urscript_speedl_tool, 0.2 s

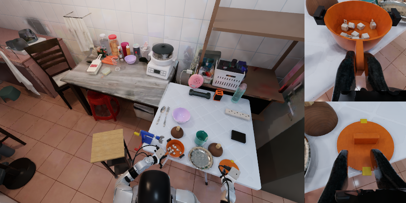R 460 970 230, 45 60 67, 79 8 -60, 29. L 78 988 346, 75 49 44, 52 -3 -85, 10. Camera 1034, -1 76 65, 100 2 0

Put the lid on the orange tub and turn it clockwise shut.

speedl(in_tool([-0.004, 0.021, 0.006, -0.03, 0.03, -0.07]), a=5) # right
rq_move(147) # right
speedl(in_tool([0.000, 0.000, 0.000, 0.00, 0.00, 0.00]), a=5) # left
rq_move(255) # left
